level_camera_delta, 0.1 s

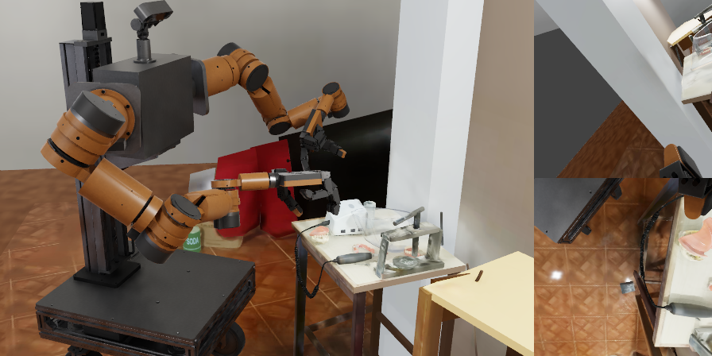R 139 752 1751, 11 99 0, -94 10 32, 82, tips -95 -67 155, -126 -151 153, -102 -172 151, -37 -90 43, -18 -109 35. L 265 727 2232, 86 37 -34, -37 -1 -93, 151, tips -94 46 167, -183 208 115, -159 231 111, -37 91 42, -19 109 35. Camera 864, 0 34 94, 100 0 0

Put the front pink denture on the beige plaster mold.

done
